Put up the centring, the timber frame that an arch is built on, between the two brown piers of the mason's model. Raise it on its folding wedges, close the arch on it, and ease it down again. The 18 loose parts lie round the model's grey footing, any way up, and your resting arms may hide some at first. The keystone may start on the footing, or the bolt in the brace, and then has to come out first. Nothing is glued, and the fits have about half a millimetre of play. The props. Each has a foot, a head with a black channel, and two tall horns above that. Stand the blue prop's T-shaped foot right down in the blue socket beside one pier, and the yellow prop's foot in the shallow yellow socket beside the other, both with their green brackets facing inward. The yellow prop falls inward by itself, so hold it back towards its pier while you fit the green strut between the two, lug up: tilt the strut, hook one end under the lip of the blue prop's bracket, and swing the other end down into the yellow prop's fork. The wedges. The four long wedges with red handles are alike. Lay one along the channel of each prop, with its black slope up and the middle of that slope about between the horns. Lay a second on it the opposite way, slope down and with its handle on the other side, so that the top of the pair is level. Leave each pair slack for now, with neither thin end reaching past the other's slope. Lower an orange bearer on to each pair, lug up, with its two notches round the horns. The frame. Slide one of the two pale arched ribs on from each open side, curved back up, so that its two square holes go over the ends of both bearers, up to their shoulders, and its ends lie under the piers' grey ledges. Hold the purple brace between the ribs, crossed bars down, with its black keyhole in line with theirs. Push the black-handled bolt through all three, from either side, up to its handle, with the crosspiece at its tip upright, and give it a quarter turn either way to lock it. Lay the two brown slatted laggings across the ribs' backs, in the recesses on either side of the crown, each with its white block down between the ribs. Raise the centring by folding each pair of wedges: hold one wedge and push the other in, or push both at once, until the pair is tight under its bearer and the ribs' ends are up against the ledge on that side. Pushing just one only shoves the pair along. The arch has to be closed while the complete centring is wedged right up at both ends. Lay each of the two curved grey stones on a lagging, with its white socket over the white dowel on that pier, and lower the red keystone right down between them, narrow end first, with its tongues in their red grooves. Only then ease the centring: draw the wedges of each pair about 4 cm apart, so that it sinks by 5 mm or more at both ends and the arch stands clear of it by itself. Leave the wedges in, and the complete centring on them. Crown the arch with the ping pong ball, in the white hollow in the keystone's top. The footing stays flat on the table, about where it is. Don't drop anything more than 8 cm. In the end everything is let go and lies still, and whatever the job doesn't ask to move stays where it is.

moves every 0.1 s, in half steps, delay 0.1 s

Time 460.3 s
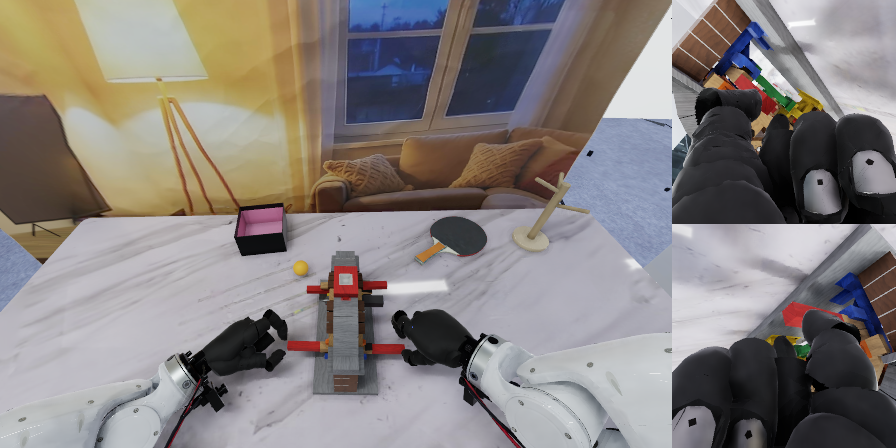C544 R533635306450587502498501400020e606533257 L475635307597525496504500600018e391567237

R506486498 L487494499
R508486497 L486494500
R508484497 L486494500
R503490498 L491496501
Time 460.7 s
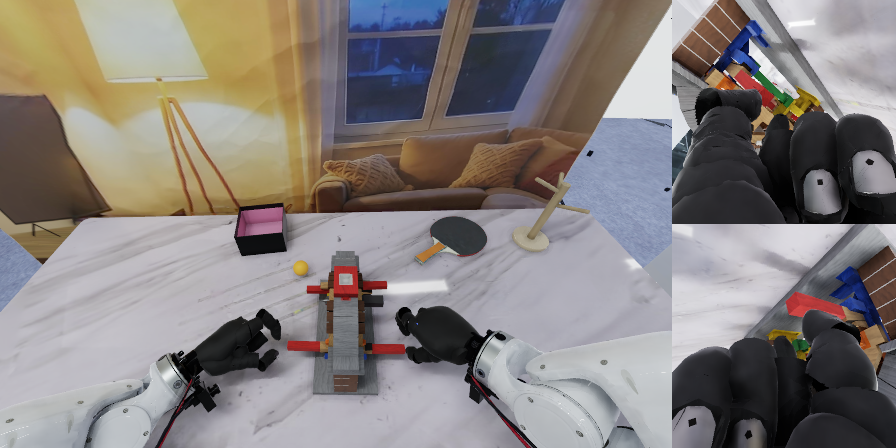C544 R534632306450587502498501400020e607531255 L472634306597525496504500600018e389566236

R499496498
hold
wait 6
R502498528499500513500 L506490525500500507500
R502498555500500524500 L512480548501498512500
